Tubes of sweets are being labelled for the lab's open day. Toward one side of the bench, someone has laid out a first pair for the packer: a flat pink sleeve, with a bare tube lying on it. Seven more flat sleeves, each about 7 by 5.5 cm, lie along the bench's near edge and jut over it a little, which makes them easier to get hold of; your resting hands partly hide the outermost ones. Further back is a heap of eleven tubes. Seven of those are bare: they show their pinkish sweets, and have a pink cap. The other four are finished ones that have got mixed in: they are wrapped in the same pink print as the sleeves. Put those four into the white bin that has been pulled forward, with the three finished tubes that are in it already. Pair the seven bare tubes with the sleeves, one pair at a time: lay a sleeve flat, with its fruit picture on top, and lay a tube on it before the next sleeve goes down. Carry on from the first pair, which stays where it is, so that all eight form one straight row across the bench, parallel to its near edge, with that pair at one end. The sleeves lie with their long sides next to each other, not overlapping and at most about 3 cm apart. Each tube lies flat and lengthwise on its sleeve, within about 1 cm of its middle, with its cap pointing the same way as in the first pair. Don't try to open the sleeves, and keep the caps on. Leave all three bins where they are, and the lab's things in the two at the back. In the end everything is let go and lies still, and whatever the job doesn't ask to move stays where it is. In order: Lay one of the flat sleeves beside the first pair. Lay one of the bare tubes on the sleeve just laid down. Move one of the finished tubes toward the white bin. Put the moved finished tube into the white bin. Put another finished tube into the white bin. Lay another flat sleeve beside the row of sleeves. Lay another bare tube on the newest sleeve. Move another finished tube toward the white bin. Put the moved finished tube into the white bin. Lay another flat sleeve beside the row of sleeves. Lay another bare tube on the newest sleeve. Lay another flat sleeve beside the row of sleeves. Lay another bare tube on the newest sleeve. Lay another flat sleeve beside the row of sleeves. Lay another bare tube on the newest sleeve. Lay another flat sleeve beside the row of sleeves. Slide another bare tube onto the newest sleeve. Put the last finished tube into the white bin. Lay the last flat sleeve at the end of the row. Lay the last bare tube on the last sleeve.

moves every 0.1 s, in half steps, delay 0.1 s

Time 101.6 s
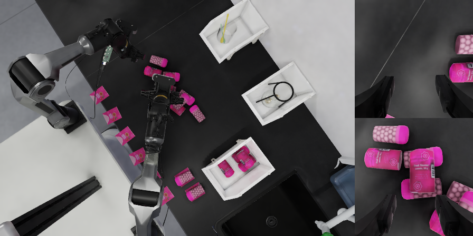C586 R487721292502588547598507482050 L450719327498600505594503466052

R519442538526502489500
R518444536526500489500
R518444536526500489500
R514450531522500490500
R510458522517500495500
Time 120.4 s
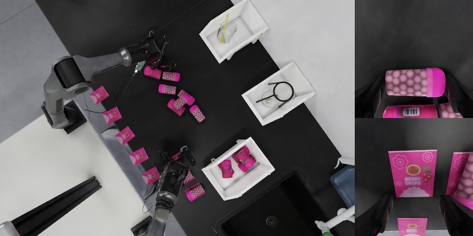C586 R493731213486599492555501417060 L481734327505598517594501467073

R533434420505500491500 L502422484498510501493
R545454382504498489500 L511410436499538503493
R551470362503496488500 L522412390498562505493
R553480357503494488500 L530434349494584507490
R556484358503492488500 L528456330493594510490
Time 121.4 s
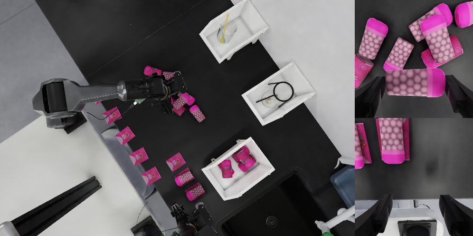C586 R510719166497600501556502417060 L490718279510599506523503403073

R515504480498496496500 L524490326493600499490
R510504493 L529488326494600496490
R507504497 L528490324493600494490
R507504497 L526498325494600492490
R507502497 L525502323493600490490
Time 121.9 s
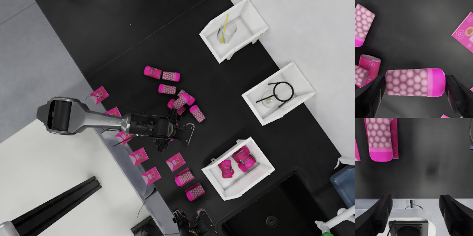C586 R511719164499600501557502418060 L496717244513599495453502412073

R505502498 L525522336494592492490
R504502498 L521542349495584493490
R503502501 L513558400497554497490
L506564443496528500490
L506546473493510499490
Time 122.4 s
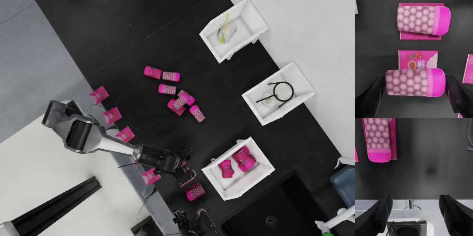C586 R512719163499600501558501418060 L499729219510599490416503446073

L507528486493502499490
L503508488493500499490
L503496488493500499490
L501490488493500499490
L501490488493500499490
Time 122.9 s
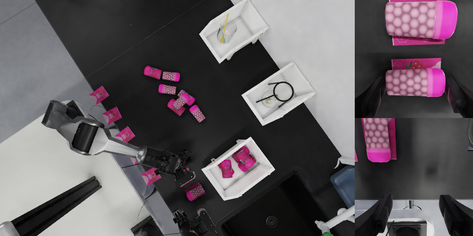C586 R512719163499600500558501418060 L500734219510599490415503447073

L501490488493500499490
L501490488493500499490
L502490490495500498490
L502490495
L501492497
L501494497
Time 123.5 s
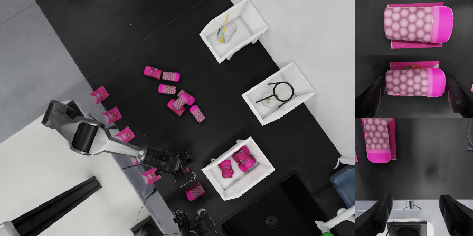C586 R512719163499600500557501418060 L500734218510599487415501447073

L502494499
L500494500
L500494500
hold
hold
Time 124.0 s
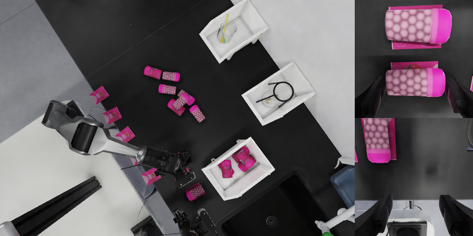C586 R512719163499600500557501418060 L500733218510599487415502447073

hold
hold
L500500500500500500514
L500500500500500500513
L500490500500500500508
L498478501
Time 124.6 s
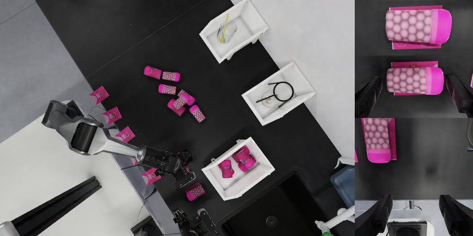C586 R512719163499600500557501418060 L500732218510599487415502447084

L493462514501496502500
L490446528501494502500
L479448572502484504500
L469458609502478505500
L459482640503472507500
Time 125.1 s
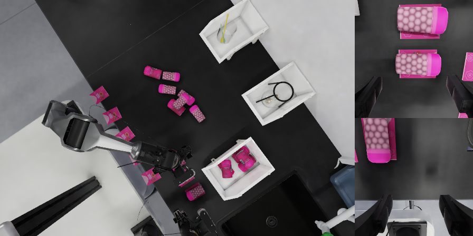C586 R512719163499600500557501418060 L497722227512598487419502442084

L455500651504470509500
L455508653503470507500
L457510652503470507500
L457512652505470507500
L456512650505472507500
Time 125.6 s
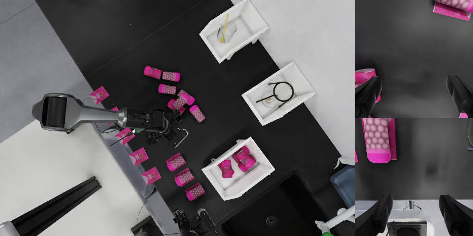C586 R512719163499600500557501418060 L488720259511599491435500424084

L455514651505472507500
L455516653505472507500
L454518653503472507500
L452522654504472509500
L450526651504474509500
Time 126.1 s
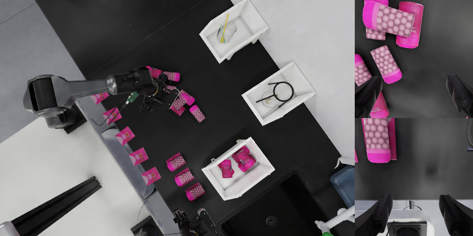C586 R512719163499600500557501418060 L480719291512599495454501411084

L449530649504474509500
L458532619502480510500
L470532592500484509500
L484528548500492509500
L491524519499498507500
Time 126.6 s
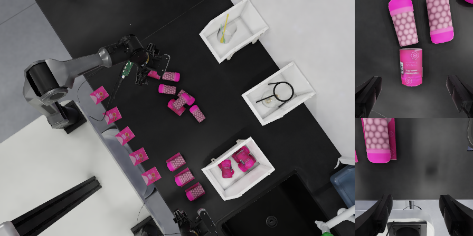C586 R512719163499600500557501418060 L473721314511599499469503405084

L495520504499502507500
L496520502499502507500
L496520502499502507500
L496520502499502507500
L496518502499502507500
L497510499
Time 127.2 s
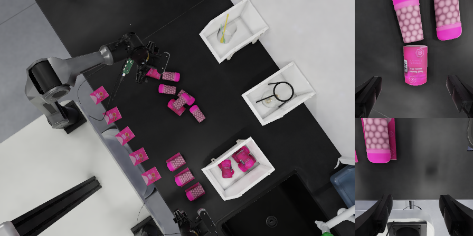C586 R512719163499600500557501418060 L473723315509600499468502405084

L497504499
hold
hold
hold
L502512495498500501474
L504524494498500501474
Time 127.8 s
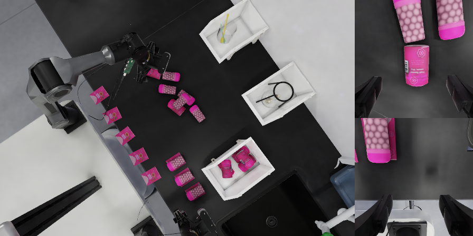C586 R512719163499600500557501418060 L473724315509600499468502405078

L506538493500502500486
L506550489
L505548491
L505542496
L504530498
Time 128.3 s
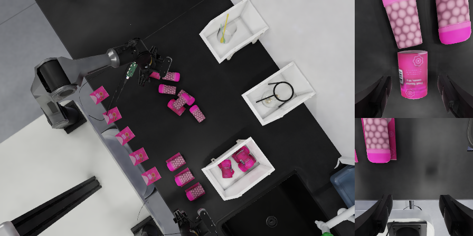C586 R512719163499600500557501418060 L473732314507600499466501406059

L501524497
L500516496
L498510496
L499506498
L499504498
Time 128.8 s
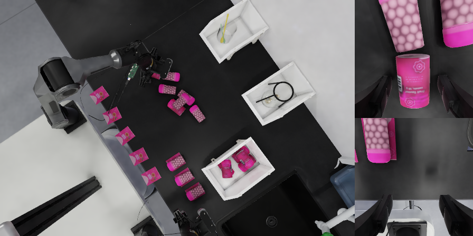C586 R512719163499600500557501418060 L474734314507600499466501406059

L499504498
L498504496
L498504496
hold
hold
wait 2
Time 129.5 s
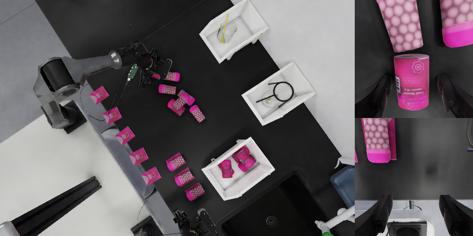C586 R512719163499600500557501418060 L473735313508600499467501406059

hold
L500498500499500498493
L500498500499500498493
L501498502500500500486
L502498504500500500486
L499486503500498500486
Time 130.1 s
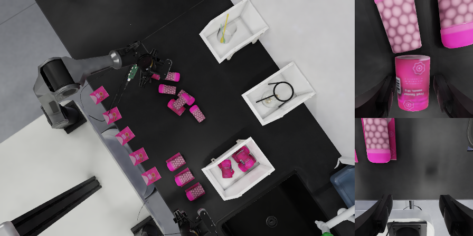C586 R512719163499600500557501418060 L473735313508600498466501406042

L499474503500498500486
L502444499500498500493
L503416497501496497493
L520400456501478497493
L537398416499462498490
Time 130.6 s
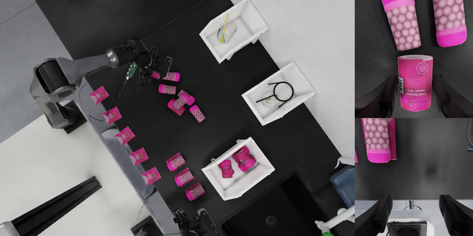C586 R512719163499600500557501418060 L475725312510600499470502405041

L555430376497446499490
L564460356497438497490
L567482349497432497490
L571490349496428495490
L573494352496426495490
